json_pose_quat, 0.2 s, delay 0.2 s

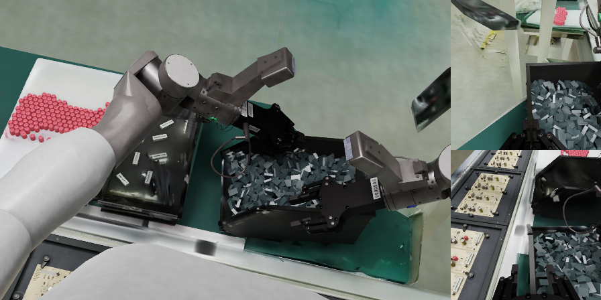R 467 -109 101, -14 82 -56, 99 17 0, 39. L 608 -94 107, 15 -87 -47, -99 -17 -1, 4. Camera -4 1 855, 60 3 -80, 19 -98 10
{"right": {"position": [0.467, -0.109, 0.101], "rotation": [0.359, -0.569, -0.676, -0.302], "gripper": 0.039}, "left": {"position": [0.608, -0.094, 0.107], "rotation": [0.329, 0.655, -0.553, 0.395], "gripper": 0.004}}

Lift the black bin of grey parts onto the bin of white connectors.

{"right": {"position": [0.466, -0.111, 0.113], "rotation": [0.358, -0.574, -0.671, -0.305], "gripper": 0.040}, "left": {"position": [0.608, -0.093, 0.108], "rotation": [0.331, 0.656, -0.552, 0.394], "gripper": 0.000}}
